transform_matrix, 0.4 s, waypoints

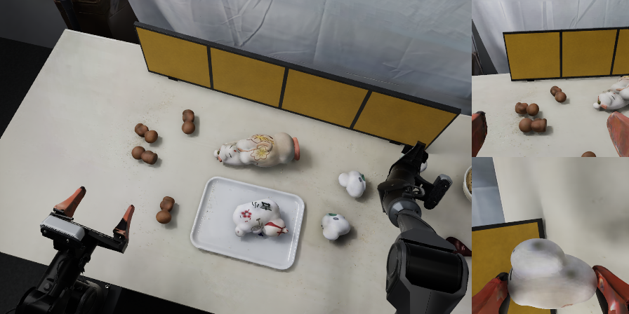R 508 -355 70, 73 -30 -62, -61 13 -78, 72. L 184 282 201, 99 -8 -13, -9 -99 -5, 100. Camera -8 -48 985, 42 11 -90, 26 -97 0
right matrix: -0.309 -0.611 0.729 0.508 -0.947 0.126 -0.296 -0.355 0.089 -0.782 -0.617 0.070; gripper: 0.072
left matrix: 0.122 -0.088 0.989 0.184 -0.064 -0.995 -0.080 0.282 0.990 -0.054 -0.127 0.201; gripper: 0.100

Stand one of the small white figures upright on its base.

right matrix: -0.180 -0.747 0.640 0.484 -0.773 -0.295 -0.562 -0.384 0.609 -0.595 -0.524 0.069; gripper: 0.069
